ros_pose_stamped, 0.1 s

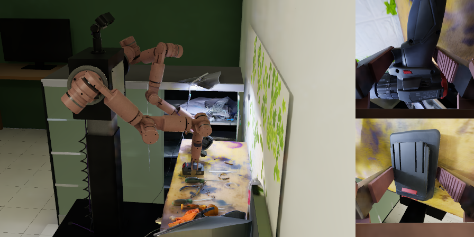R 401 -19 29, -12 35 -93, 10 -93 -36, 69. L 429 229 130, 74 29 -61, -66 11 -74, 62. Camera 508 -1776 931, -10 93 -34, 99 10 0
right_pose: {position: {x: 0.4009, y: -0.0194, z: 0.0286}, orientation: {x: -0.981, y: -0.060, z: 0.049, w: 0.180}}
right_gripper: {position: 0.0687}
left_pose: {position: {x: 0.4286, y: 0.2288, z: 0.1301}, orientation: {x: -0.642, y: 0.628, z: -0.181, w: 0.401}}
left_gripper: {position: 0.0625}

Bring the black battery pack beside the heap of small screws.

right_pose: {position: {x: 0.4003, y: -0.0195, z: 0.0236}, orientation: {x: -0.981, y: -0.059, z: 0.049, w: 0.180}}
right_gripper: {position: 0.0403}
left_pose: {position: {x: 0.4285, y: 0.2288, z: 0.1300}, orientation: {x: -0.643, y: 0.628, z: -0.181, w: 0.400}}
left_gripper: {position: 0.0403}
